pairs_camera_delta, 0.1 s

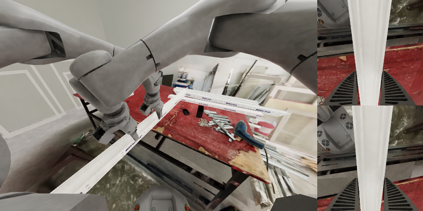R -143 159 471, 0 61 79, -82 -45 34, 61. L -22 71 637, 4 57 82, -83 -45 34, 61. Base. Camera 595, 0 -87 -50

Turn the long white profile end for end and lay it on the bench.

R: position x=+1 y=-1 z=-1 rotation rx=+0.2 ry=+0.1 rz=-0.1 grip=-6 | L: position x=+1 y=-5 z=-1 rotation rx=+0.7 ry=-0.2 rz=-0.2 grip=-38 | base forward=+0 left=+0 turn_left=+0.0
